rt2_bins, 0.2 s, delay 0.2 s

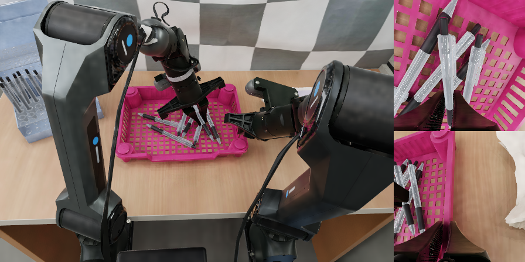R 239 -132 44, 50 34 -80, 4 -93 -37, 7. L 290 -30 26, -8 -32 -94, 39 -88 27, 9. Camera -192 1 581, 62 -3 -78, -2 -100 2

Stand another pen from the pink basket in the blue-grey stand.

0 128 128 128 128 128 128 252 129 129 145 128 128 128 243
